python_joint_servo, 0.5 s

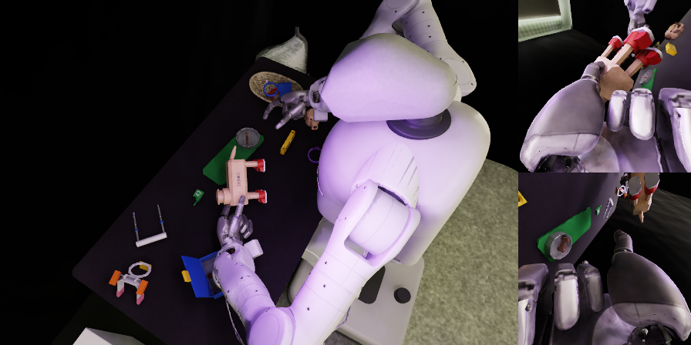R joints 114 -53 -57 121 -14 -45 1, 401 -110 157, 18 83 -54, -76 46 45, 82, tips -61 -47 201, -60 -146 201, -25 -77 96, -5 -81 91, 14 -87 80. L joints 23 -70 29 93 -10 28 14, 338 194 144, 7 -93 37, 50 -29 -82, 54, tips -48 64 200, -49 131 199, -22 72 103, -2 75 100, 16 82 87. Camera 62 534 1045, 27 -43 -86, -85 -53 0
right.servo_j([1.998, -0.921, -0.996, 2.106, -0.251, -0.777, 0.009])
right.gripper.move(0.082)
right.move_thumb(-0.061, -0.047, 0.201)
right.move_index(-0.060, -0.146, 0.201)
right.move_middle(-0.025, -0.077, 0.096)
right.move_ring(-0.005, -0.081, 0.091)
right.move_little(0.014, -0.087, 0.080)
left.servo_j([0.397, -1.218, 0.504, 1.631, -0.179, 0.494, 0.249])
left.gripper.move(0.054)
left.move_thumb(-0.048, 0.064, 0.200)
left.move_index(-0.049, 0.131, 0.199)
left.move_middle(-0.022, 0.072, 0.103)
left.move_ring(-0.002, 0.075, 0.100)
left.move_little(0.016, 0.082, 0.087)

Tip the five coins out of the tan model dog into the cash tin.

right.servo_j([1.691, -0.809, -0.732, 2.089, -0.112, -0.815, 0.256])
right.gripper.move(0.085)
right.move_thumb(-0.061, -0.048, 0.201)
right.move_index(-0.059, -0.146, 0.201)
right.move_middle(-0.026, -0.077, 0.096)
left.servo_j([0.556, -1.024, 0.522, 1.497, -0.727, 0.423, 0.367])
left.gripper.move(0.039)
left.move_index(-0.048, 0.130, 0.199)
